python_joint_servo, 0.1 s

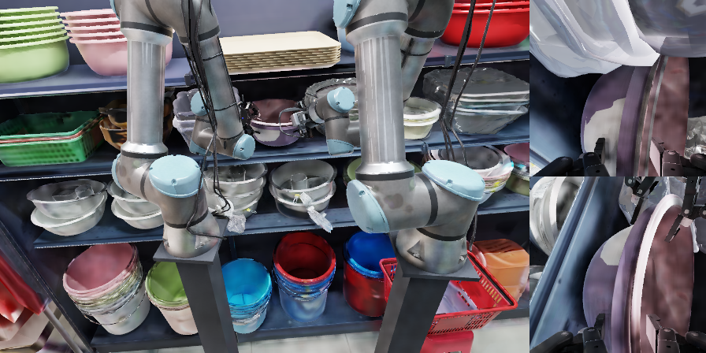R joints 104 -65 134 -215 -73 79, 514 47 117, 69 48 -53, 43 31 85, 46. L joints 64 -70 147 -225 -95 93, 508 188 118, 72 -44 -54, 46 -28 84, 50. Camera -559 -4 559, 83 14 -53, 13 -99 -6
right.servo_j([1.822, -1.133, 2.344, -3.760, -1.271, 1.370])
right.gripper.move(0.046)
left.servo_j([1.124, -1.225, 2.572, -3.920, -1.652, 1.627])
left.gripper.move(0.050)

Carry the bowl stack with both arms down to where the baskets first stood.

right.servo_j([1.805, -1.091, 2.327, -3.776, -1.240, 1.349])
right.gripper.move(0.008)
left.servo_j([1.115, -1.169, 2.563, -3.968, -1.627, 1.612])
left.gripper.move(0.012)
